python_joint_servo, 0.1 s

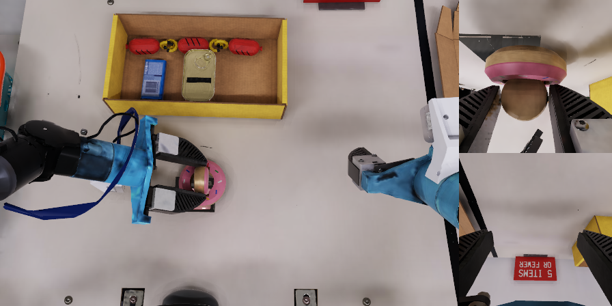R joints 4 60 -43 0 45 1, 273 -266 287, 54 4 -84, -7 100 0, 95. L joints -14 104 -46 -74 55 -48, 258 28 190, -3 -80 -60, 100 -1 -3, 47. Camera 122 -29 834, 27 1 -96, 0 -100 -1
right.servo_j([0.063, 1.056, -0.746, 0.000, 0.779, 0.009])
right.gripper.move(0.095)
left.servo_j([-0.241, 1.822, -0.805, -1.286, 0.955, -0.833])
left.gripper.move(0.047)

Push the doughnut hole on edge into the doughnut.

right.servo_j([0.063, 1.057, -0.751, -0.001, 0.776, 0.012])
right.gripper.move(0.096)
left.servo_j([-0.235, 1.828, -0.813, -1.276, 0.963, -0.844])
left.gripper.move(0.065)
